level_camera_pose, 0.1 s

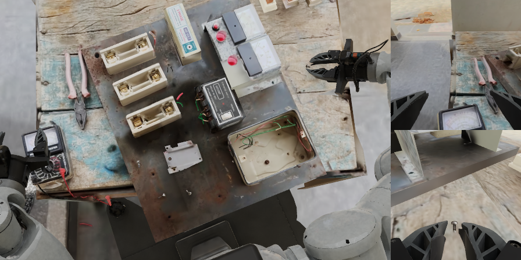R 321 1208 396, -80 57 21, 26 0 97, 20. L -399 1042 180, -8 57 82, 100 1 10, 79. Camera 1218, 0 98 18, 100 0 0
R580802349420557521526500597020 L400760295492557582600501510079

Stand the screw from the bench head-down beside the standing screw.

R580803349421557521526500597020
